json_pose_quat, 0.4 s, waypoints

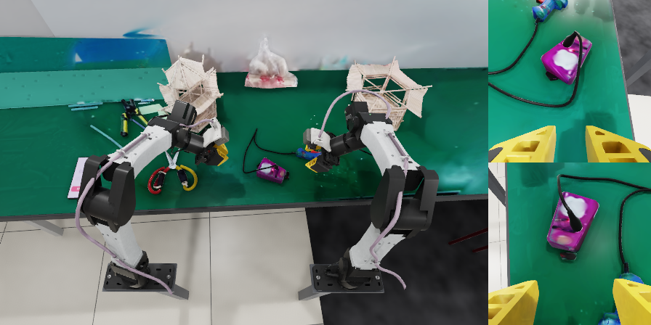R 341 -207 138, 7 68 -73, 100 -8 2, 52. L 350 62 132, -1 -81 -59, -98 -10 16, 19. Camera -112 -1 929, 48 0 -88, 0 -100 0
{"right": {"position": [0.341, -0.207, 0.138], "rotation": [0.243, -0.679, -0.635, -0.276], "gripper": 0.052}, "left": {"position": [0.350, 0.062, 0.132], "rotation": [0.352, 0.684, -0.573, 0.284], "gripper": 0.019}}

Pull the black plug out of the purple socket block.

{"right": {"position": [0.360, -0.164, 0.109], "rotation": [0.285, -0.520, -0.754, -0.281], "gripper": 0.043}, "left": {"position": [0.369, -0.016, 0.109], "rotation": [0.421, 0.514, -0.688, 0.292], "gripper": 0.008}}
